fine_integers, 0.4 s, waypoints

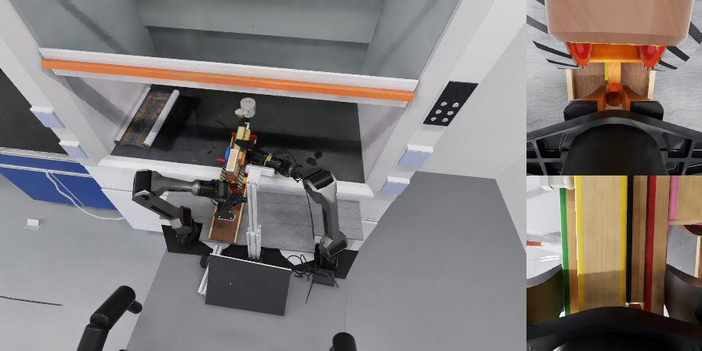R 334 140 159, 30 95 8, 24 1 -97, 79. L 136 142 31, 36 1 -93, 3 -100 0, 19. Camera -461 -101 1108, 57 10 -82, 17 -98 1
33434,13968,15892,-15021,529,-4314,7919,13593,14234,3062,-30804,-420,-5739,1898

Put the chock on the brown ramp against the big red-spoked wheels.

32501,14339,15208,-15223,396,-4119,6430,13544,14429,2862,-30809,-661,-5517,401
